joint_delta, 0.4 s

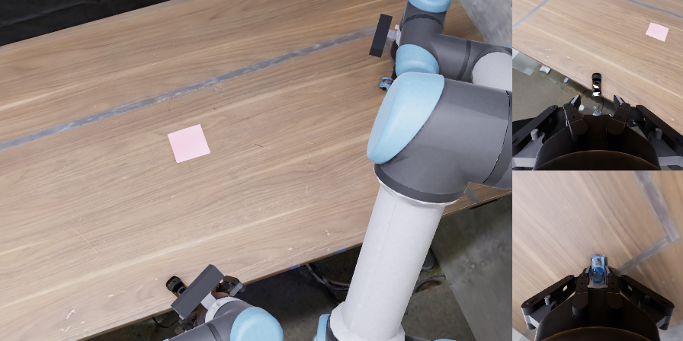R joints -214 -56 95 -129 -90 -86, 605 -498 25, -1 1 -100, 79 -61 -1, 28. L joints -263 -107 152 -123 -62 -114, 271 73 71, 44 23 -87, 47 -88 1, 67. Camera 36 49 1135, 39 -14 -91, -34 -94 0

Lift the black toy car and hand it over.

R500496502498500500472 L544595528359508545472
